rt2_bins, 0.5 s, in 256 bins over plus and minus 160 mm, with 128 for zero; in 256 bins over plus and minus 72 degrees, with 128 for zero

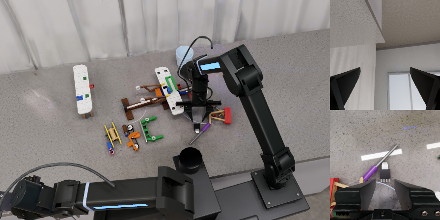R 336 -123 40, -34 9 -94, 27 96 0, 37. L 83 499 262, 23 72 -65, -95 31 1, 85. Camera -237 174 1146, 50 -14 -85, -28 -96 0

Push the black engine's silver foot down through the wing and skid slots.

0 124 129 117 128 128 128 145 128 128 128 128 128 128 0
